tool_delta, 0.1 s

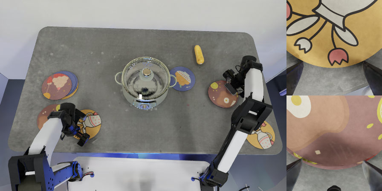R 535 921 446, 16 98 8, -52 2 86, 88. L -302 932 172, -6 99 -10, 85 0 -53, 88. Camera 944, 3 92 39, 100 -3 0

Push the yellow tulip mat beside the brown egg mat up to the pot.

R527502494499503501500 L541500495500503499500
